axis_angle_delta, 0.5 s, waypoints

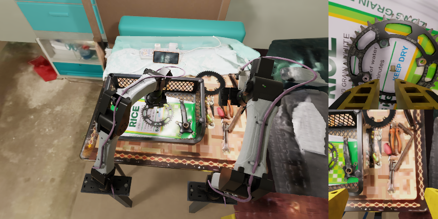R 278 -276 304, 49 -2 -87, 0 -100 2, 94. L 377 49 68, 10 5 -99, 22 -98 -2, 18. Camera -167 -31 922, 53 3 -85, 7 -100 1

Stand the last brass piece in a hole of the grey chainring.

right position: 0.0 0.0 0.0
left position: 0.8 -0.4 1.4; rotation: 0.26 -0.97 0.01 28.0; gripper: 1.9
